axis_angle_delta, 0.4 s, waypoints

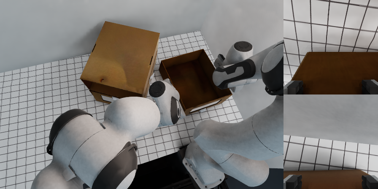R 298 -587 107, -12 -10 -99, -99 3 12, 78. L 284 -289 116, -5 -46 -89, 100 -5 -3, 78. Camera 73 -4 998, 33 -14 -93, -38 -93 0

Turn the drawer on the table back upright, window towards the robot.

right position: 0.2 0.3 -0.2
left position: 0.0 0.2 -0.3; rotation: 0.89 -0.16 0.44 0.3; gripper: 7.8
